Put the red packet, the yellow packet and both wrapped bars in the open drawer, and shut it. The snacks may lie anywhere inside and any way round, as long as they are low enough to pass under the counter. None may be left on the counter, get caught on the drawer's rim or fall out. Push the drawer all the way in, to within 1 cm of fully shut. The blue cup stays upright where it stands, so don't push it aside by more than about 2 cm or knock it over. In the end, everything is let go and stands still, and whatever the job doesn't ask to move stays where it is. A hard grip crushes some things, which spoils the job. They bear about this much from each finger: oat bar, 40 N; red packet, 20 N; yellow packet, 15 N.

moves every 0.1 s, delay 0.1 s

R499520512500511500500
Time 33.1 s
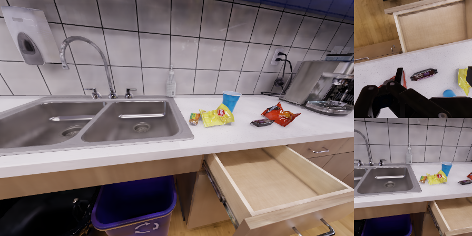C527 R610474328500600498400500501087e617402210

R497539525500521500500
R496557536500530500493
R495568543500535500493
R494571545500537500491
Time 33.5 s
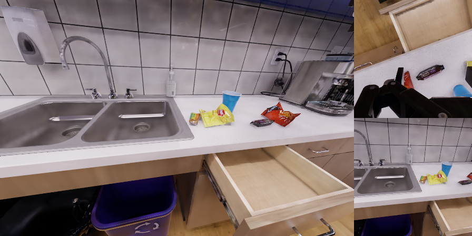C527 R610484334501600499402501520082e616402216

R493570546500537501500
R492567545501537501494
R492565546501538501500
R492564546501538501494
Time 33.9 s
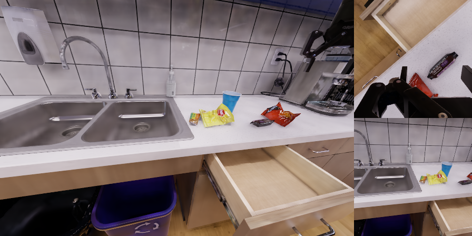C527 R609505346501600499415502553074e614403232

R492563548501538502500
R492563550501538502493
R493564552501538502500
R493565552501538501494
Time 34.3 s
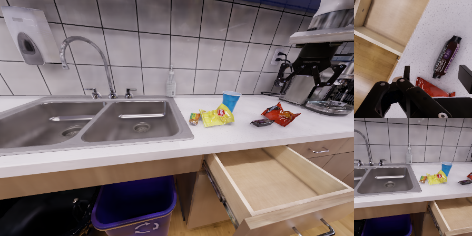C527 R607524357501600499440501580067e612407249

R492565553501538501500
R493546541500528501500
R494527529500517501500
R496509519501509501500
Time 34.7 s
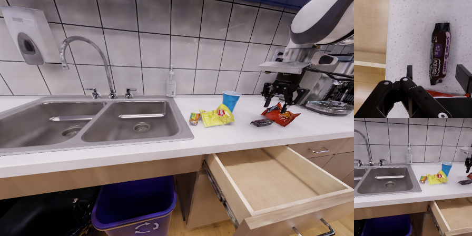C527 R606542368501600499469501595063e610415265

R497498512501505501500
R497494508501503501500
R497495505
R498497503
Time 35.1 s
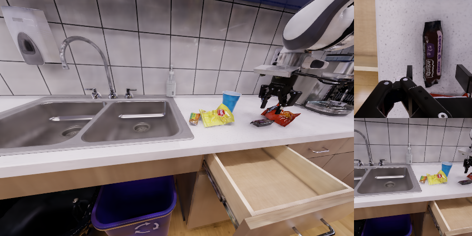C527 R606544371501600500473501596063e609418268

hold
hold
R500501498
R500501498
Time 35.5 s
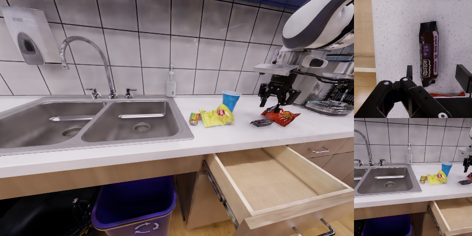C527 R605543372500600500475500597063e609418268

R500501498
hold
hold
hold
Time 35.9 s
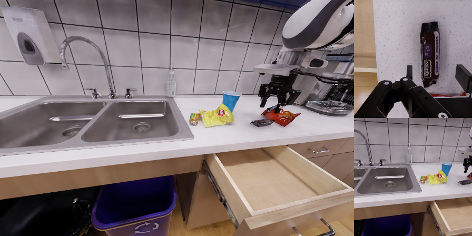C527 R605543371500600500475500597063e609418268

hold
hold
R500513502500498500500
R499526503500497500500
R499536504501497500500
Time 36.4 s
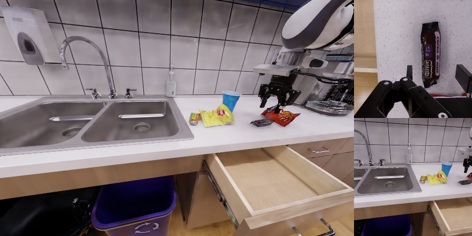C527 R605544371501600499475501597063e608419269

R499542506502497501500
R499543507503497501500
R499542507503497501500
R499529507503497501500
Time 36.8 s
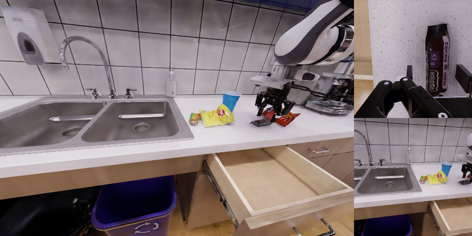C527 R605555370501600497474503597063e608423274

R498516507503498501500
R498505508503498501500
R498499507503498501500
R498496506503498501500
